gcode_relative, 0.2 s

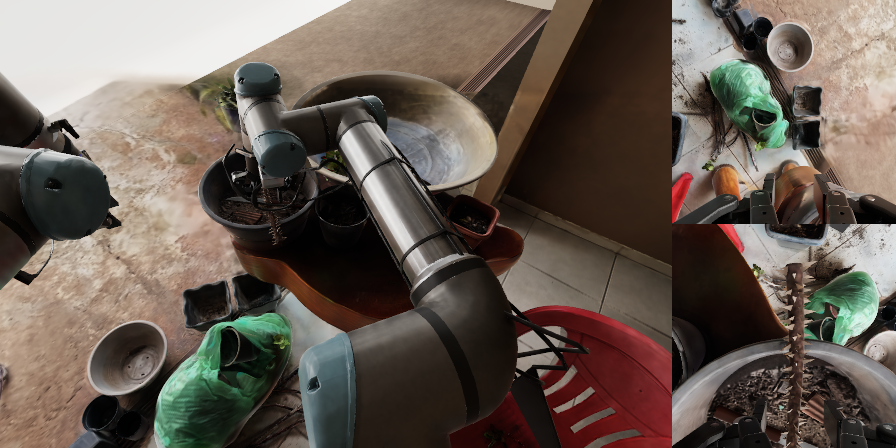R 714 205 172, 6 10 -99, -39 92 7, 51. L 522 415 321, 24 3 -97, 87 43 23, 36. Camera 153 -3 788, 63 6 -77, 9 -100 0

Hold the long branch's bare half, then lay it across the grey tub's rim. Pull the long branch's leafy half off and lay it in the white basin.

T1 G91 G1 X-11.9 Y-21.4 Z33.5 A-0.1 B-0.7 C-0.6 S50.3
T2 G91 G1 X0.0 Y0.0 Z0.0 A0.0 B0.0 C0.0 S35.6
